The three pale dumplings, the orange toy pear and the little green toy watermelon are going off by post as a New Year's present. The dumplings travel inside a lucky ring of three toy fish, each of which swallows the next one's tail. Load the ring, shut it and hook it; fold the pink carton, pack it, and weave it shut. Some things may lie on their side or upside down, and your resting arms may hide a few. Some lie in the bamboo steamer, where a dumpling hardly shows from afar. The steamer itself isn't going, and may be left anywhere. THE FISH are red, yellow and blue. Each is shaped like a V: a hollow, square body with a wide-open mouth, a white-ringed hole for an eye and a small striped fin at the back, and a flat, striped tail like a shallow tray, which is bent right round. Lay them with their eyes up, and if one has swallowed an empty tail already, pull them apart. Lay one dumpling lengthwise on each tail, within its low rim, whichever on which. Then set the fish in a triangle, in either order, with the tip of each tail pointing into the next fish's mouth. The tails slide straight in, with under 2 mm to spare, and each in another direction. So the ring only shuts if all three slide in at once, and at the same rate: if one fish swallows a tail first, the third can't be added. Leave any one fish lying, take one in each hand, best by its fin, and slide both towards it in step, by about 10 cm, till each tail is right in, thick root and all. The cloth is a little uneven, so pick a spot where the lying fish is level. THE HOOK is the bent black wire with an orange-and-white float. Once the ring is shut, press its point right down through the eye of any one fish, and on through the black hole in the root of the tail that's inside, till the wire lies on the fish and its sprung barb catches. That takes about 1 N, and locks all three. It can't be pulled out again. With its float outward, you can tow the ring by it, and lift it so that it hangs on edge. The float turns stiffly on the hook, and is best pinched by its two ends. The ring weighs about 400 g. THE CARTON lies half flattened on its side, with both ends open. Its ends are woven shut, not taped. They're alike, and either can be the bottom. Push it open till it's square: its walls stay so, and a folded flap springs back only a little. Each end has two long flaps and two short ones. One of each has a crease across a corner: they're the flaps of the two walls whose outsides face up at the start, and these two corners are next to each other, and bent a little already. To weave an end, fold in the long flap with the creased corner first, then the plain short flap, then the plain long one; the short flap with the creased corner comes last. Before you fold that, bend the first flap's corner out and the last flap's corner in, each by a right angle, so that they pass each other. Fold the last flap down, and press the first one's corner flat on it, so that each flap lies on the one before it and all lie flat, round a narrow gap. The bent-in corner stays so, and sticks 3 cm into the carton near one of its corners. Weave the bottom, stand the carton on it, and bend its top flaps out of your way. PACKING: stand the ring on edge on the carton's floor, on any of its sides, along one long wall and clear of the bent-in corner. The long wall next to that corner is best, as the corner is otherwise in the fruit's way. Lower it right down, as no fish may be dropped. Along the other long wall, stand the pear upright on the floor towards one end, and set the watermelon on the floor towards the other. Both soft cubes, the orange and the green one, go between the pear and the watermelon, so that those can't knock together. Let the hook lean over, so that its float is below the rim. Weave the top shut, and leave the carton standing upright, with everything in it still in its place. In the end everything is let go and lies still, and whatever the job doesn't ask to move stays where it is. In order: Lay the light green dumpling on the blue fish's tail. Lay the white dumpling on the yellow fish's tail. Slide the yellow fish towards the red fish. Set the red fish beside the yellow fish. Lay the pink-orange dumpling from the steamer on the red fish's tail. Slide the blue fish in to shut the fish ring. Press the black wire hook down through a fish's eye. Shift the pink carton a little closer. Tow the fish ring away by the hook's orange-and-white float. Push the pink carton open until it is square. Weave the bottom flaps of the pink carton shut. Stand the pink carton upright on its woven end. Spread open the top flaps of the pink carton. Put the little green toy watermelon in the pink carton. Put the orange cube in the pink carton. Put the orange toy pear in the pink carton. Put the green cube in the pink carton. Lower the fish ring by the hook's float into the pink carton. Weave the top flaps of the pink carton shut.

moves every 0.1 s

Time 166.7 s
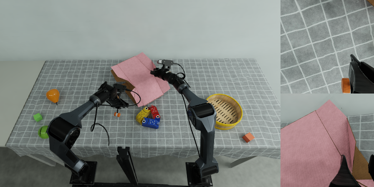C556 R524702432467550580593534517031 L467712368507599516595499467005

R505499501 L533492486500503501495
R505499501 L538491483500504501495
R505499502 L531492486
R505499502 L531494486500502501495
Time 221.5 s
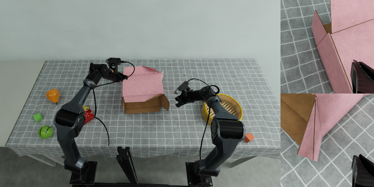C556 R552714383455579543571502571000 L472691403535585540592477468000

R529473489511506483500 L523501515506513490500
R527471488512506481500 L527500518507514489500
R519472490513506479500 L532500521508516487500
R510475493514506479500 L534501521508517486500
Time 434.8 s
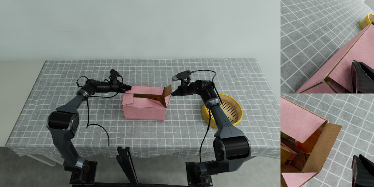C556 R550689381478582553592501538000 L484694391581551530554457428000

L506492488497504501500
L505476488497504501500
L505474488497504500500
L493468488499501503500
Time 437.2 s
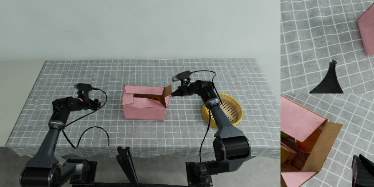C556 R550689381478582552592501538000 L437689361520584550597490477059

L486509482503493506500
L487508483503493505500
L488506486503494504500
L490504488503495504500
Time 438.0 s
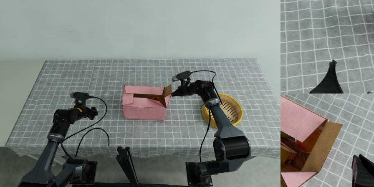C556 R550689381478582552592501538000 L431694353509584554599498487059

L494502492502497502500
L495501494502498502500
L496499497
L498498498
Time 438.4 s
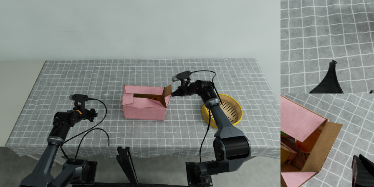C556 R550689381478582552592501538000 L430695352507584554599500489059

L499498499
L499498499
L499498499
L499497499
L499498499
L499498499
L499498499
L499498499
L499498498
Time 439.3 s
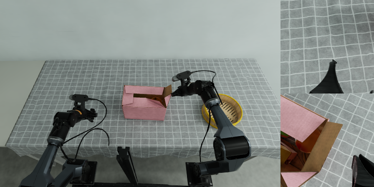C556 R550689381478582552592501538000 L430694352506583555599500489059

L499498499
hold
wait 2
R492499501
R485499501
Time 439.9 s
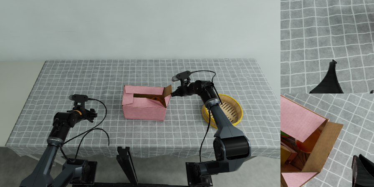C556 R549689381478583552593501538000 L430694352506583555599500489059

R479498501
R477497503
R475492504
R474489504
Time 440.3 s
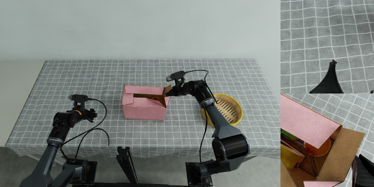C556 R542688381478582552593500538000 L430694352506583555599500489059

R472489503
R470492501
R469499500
R469505501
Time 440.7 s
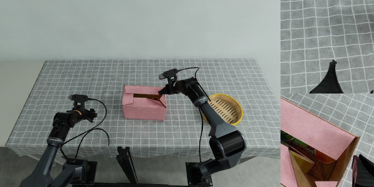C556 R532686381478582553593500538000 L430694352506583555599500489059

R471513501
R472518502
R477525503
R481531503
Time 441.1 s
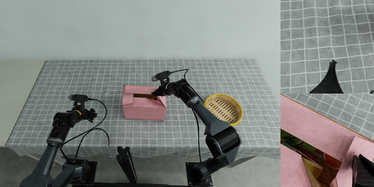C556 R525690382479582553593500537000 L430694352506583555599500489059

R488526502
R494517502
R497510501
R498509500
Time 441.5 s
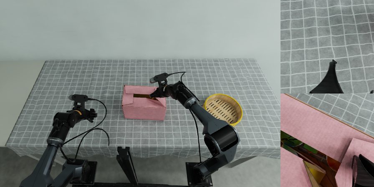C556 R523693382478581554593500537000 L430694352506583555599500489059

R497488497497499501500
R495467494495498503500
R494452484494497505500
R493444474494496507500
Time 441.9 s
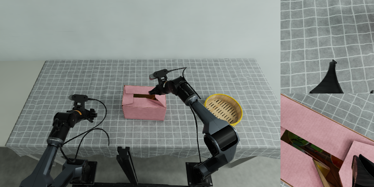C556 R521684380475583550592505538000 L430694352506583555599500489059

R496457463493496508500
R497468457493496508500
R496479458494496507500
R497497460494496507500
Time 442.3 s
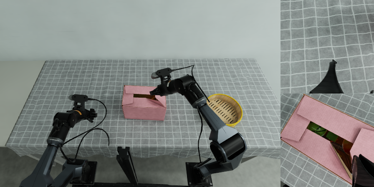C556 R520674369467583545590514540000 L430694352506583555599500489059

R498513462493496507500
R498520465493496507500
R497512478496497506500
R497511489499498505500
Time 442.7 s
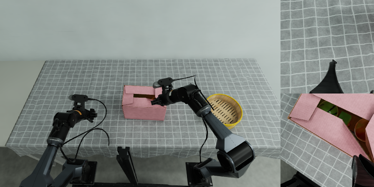C556 R520680359461584537588523542000 L430694352506583555599500489059

R498512496500498505500
R499514498500498504500
R500512499499499503500
R500508499500499503500
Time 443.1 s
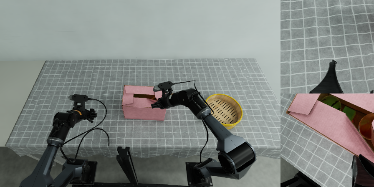C556 R519686357458584535587526543000 L430694352506583555599500489059

R500506500500499503500
R500505500500499503500
R500505500
R500505500
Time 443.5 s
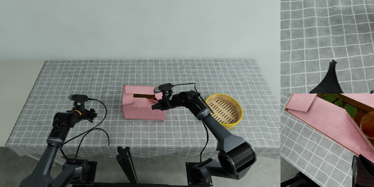C556 R520689357456583534586527543000 L430694352506583555599500489059

R500504500500500503500
hold
R500498500
R500496500
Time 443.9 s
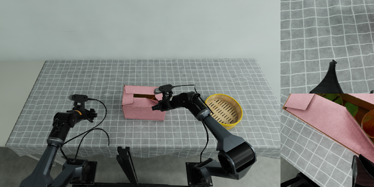C556 R520690357455583534586529543000 L430694352506583555599500489059

R500496501
R500496501
R500496501
R500496500
R500496500
R500497500
R500497500
R500497501
R500497501
R500497500
R500497500
R500498500
R500497500
R500497500
R500498500
R503497507
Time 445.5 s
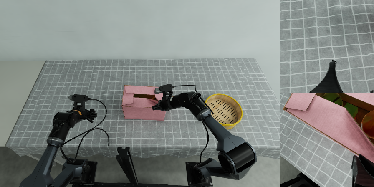C556 R520690357455582534585529543000 L430694352506583555599500489059

R506496514
R507495517
R507495517
R507497515
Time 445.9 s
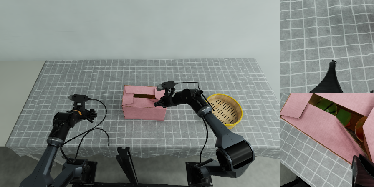C556 R523689362455582536586529543000 L430694352506583555599500489059

R507499515
R506502514
R506505514
R506508512
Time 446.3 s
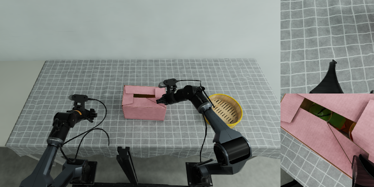C556 R525691366455582535586529543000 L430694352506583555599500489059

R505510511
R503511509
R502512507
R502513506
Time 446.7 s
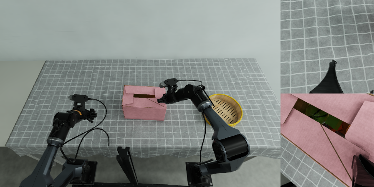C556 R526693369454581535585529544000 L430694352506583555599500489059

R501511504
R501513503
R502515502
R502517502
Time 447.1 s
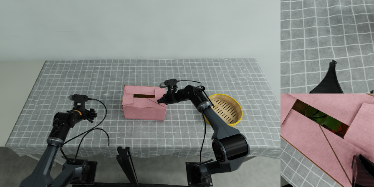C556 R526694369453581536585529544000 L430694352506583555599500489059

R501516501
R501513501
R501511500
R502511499497500498500
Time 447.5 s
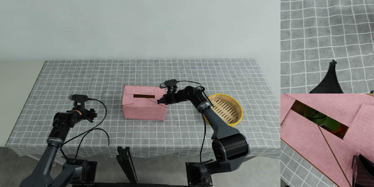C556 R526695370453580537585529544000 L430694352506583555599500489059

R502511499497500498500
R501511499497500499500
R501511499497499499500
R502511499497499498500
R502511499497500498500
R502511499497500499500
R501511499497500499500
R502511499497500498500
R502511499497500498500
R502511499497500499500
R506492497498504496500
R511474496499508494500
R525463490501512491500
R535456485504513491500
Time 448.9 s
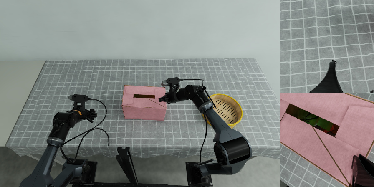C556 R531689368462583541590524536000 L430694352506583555599500489059

R541467482504513492540
R543480482504511492540
R540489484503510493540
R541500482502509493530
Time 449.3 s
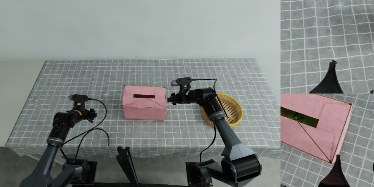C556 R543681363474583550595515526049 L430694352506583555599500489059

R541506481501509494516
R539509482501508494506
R539512482501508494500
R537514483502508494500
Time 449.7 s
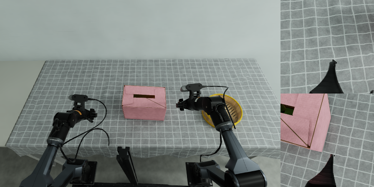C556 R556684356483583552598509516059 L430694352506583555599500489059

R535514485503507494500
R524509491503504496500
R519509493502503497500
R516509494502503497500
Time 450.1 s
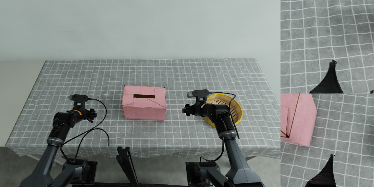C556 R564688352490583555599505511059 L430694352506583555599500489059

R516509494502503497500
R514508494502503497500
R512506496502502497500
R510505497502502498500
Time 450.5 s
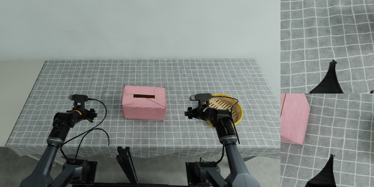C556 R567691350493583556600503507059 L430694352506583555599500489059

R509505497501502498500
R509504497
R508504497501502498500
R507503498
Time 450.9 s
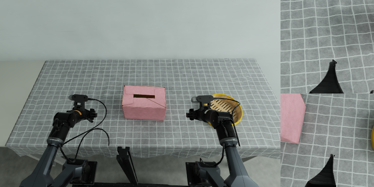C556 R569692349495582557600502506059 L430694352506583555599500489059

R505502499
R504500500
R503499500
hold
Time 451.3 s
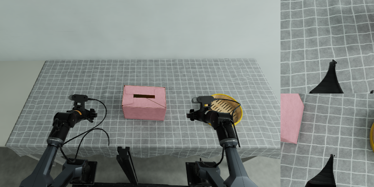C556 R570693349496582557600501505059 L430694352506583555599500489059

hold
hold
hold
hold
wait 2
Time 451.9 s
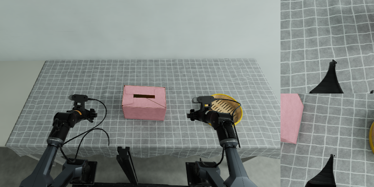C556 R570693349496582557600501505059 L430694352506583555599500489059

hold
hold
hold
hold
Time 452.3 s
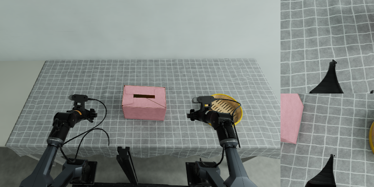C556 R570693349496582557600501505059 L430694352506583555599500489059

hold
hold
hold
hold
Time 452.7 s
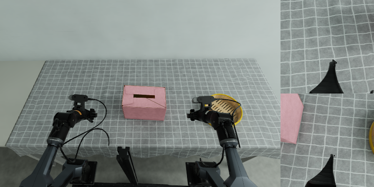C556 R570693349496582557600501505059 L430694352506583555599500489059

done
